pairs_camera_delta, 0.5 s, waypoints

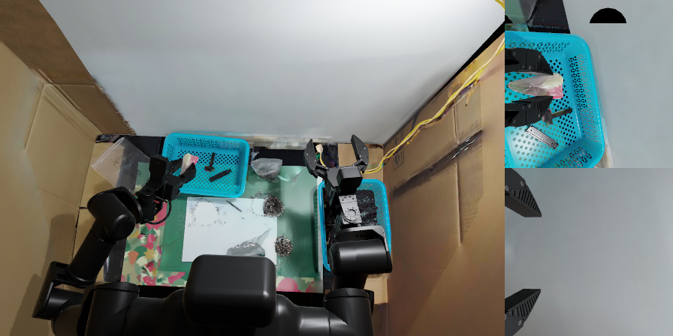R 212 -91 1025, -10 -85 52, 99 -10 2, 108. L -218 -8 1236, 24 -42 87, 94 31 -11, 35. Camera 1229, -1 -30 -95

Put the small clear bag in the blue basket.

L: position x=+0 y=+6 z=+20 rotation rx=-0.7 ry=-0.6 rz=+0.1 grip=-35
